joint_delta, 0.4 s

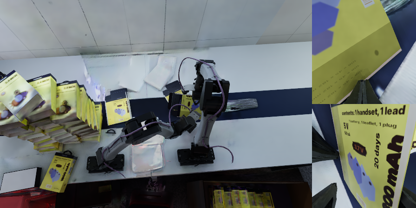R joints -9 117 90 -79 -1 -86, 314 -295 98, -27 6 -96, 94 -22 -28, 60. L joints -72 136 72 28 -17 -12, 220 -278 13, 52 -66 -54, -78 -62 0, 0. Camera -145 -22 968, 46 -3 -89, -8 -100 -1

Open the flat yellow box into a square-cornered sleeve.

R504391427504504504499 L501500500500500500500
